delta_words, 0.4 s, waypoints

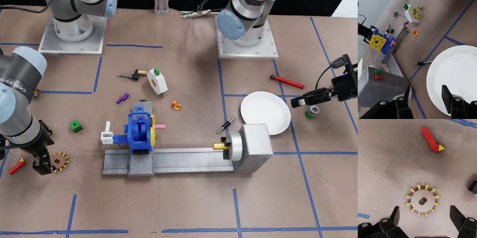R -344 740 276, 0 100 0, -29 0 96, 83. L 405 655 441, -82 56 -4, 43 67 61, 50. Camera 792, 5 87 49, 100 -5 0

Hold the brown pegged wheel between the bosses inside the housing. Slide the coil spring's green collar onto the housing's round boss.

R right 0 open 1 L right 96 down 50 away 23 tipaway 25 ccw 17 tipleft 1 close 1
